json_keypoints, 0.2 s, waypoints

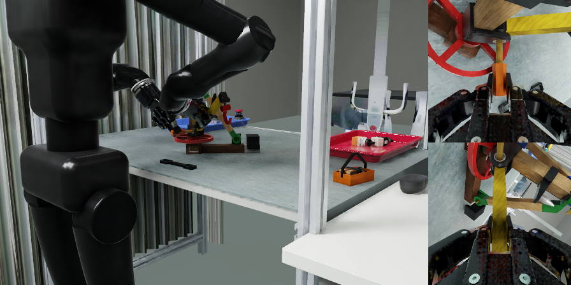R 377 -83 141, 91 23 -33, 14 58 80, 21. L 336 20 82, 27 -57 -77, -28 -82 51, 19. Camera -503 -952 289, 71 68 -19, 69 -72 -1
{"right": {"points": [267.7, -111.0, 180.3, 374.5, -94.9, 124.3, 380.3, -71.1, 156.8]}, "left": {"points": [303.5, 88.9, 174.9, 330.8, 4.2, 92.1, 341.5, 36.0, 72.3]}}

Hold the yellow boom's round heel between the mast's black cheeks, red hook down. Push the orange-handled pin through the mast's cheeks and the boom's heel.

{"right": {"points": [268.0, -111.4, 180.9, 375.6, -92.3, 129.1, 379.8, -74.5, 153.3]}, "left": {"points": [304.3, 88.9, 175.1, 333.2, 9.4, 89.1, 340.4, 30.8, 75.7]}}
